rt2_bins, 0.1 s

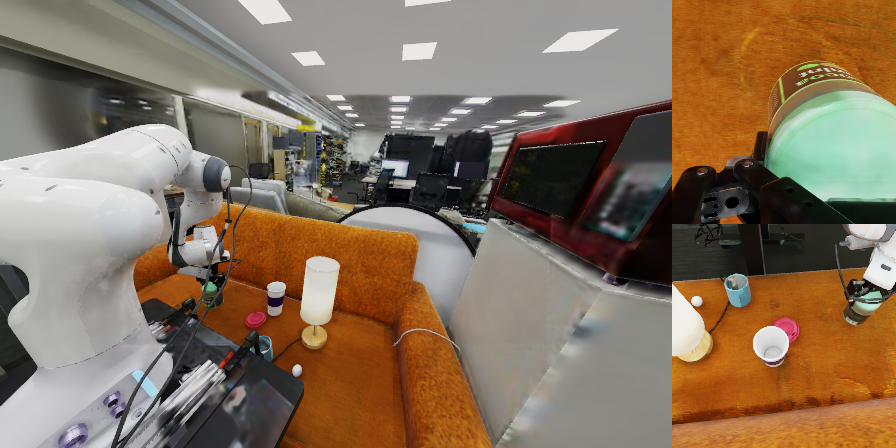R 422 382 116, -4 -2 -100, -17 99 -1, 84. Camera -65 -427 817, 87 33 -35, 39 -92 10

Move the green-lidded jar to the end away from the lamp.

0 132 138 128 128 128 128 127
